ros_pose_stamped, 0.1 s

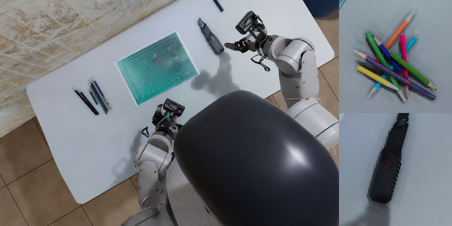R 353 -343 208, 78 22 -58, 28 -96 2, 121. L 217 13 171, 32 -55 -77, -86 -50 0, 121. Camera 203 45 1145, 3 -2 -100, -55 -84 0
right_pose: {position: {x: 0.3527, y: -0.3431, z: 0.2080}, orientation: {x: -0.881, y: -0.129, z: -0.453, w: 0.057}}
right_gripper: {position: 0.1206}
left_pose: {position: {x: 0.2173, y: 0.0131, z: 0.1706}, orientation: {x: 0.815, y: -0.469, z: 0.294, w: 0.170}}
left_gripper: {position: 0.1206}

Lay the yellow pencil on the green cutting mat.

right_gripper: {position: 0.1169}
left_pose: {position: {x: 0.2174, y: 0.0129, z: 0.1706}, orientation: {x: 0.815, y: -0.469, z: 0.295, w: 0.170}}
left_gripper: {position: 0.1170}
